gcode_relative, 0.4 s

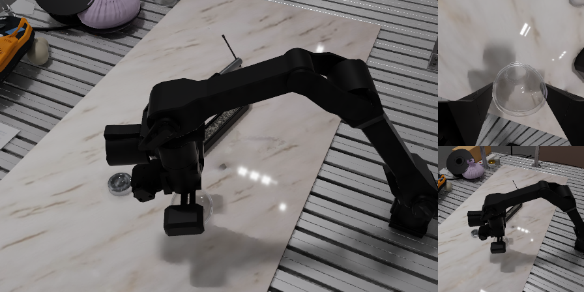R 358 194 66, -5 -2 -100, 48 -88 -1, 73. Camera 84 564 737, 33 -58 -74, -89 -46 -4

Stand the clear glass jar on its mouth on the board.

G91 G1 X3.3 Y1.2 Z-8.2 A-3.3 B5.6 C-0.5 S62.2
